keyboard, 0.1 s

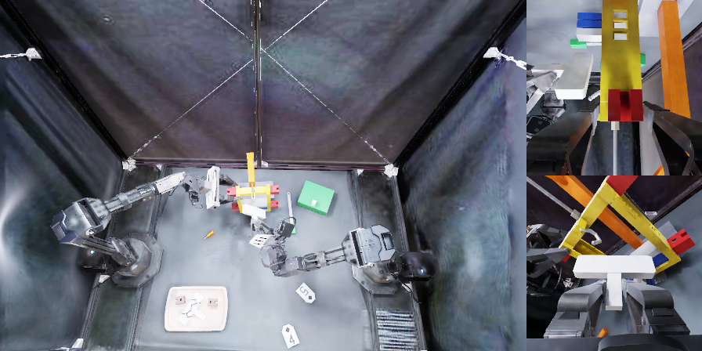R -27 1097 370, -38 29 88, 68 73 5, 18. L -97 1038 460, 77 64 5, -6 0 100, 42. Camera 1236, 0 89 45, 100 0 0

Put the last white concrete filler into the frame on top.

R> r1 w8 x18 L> x41
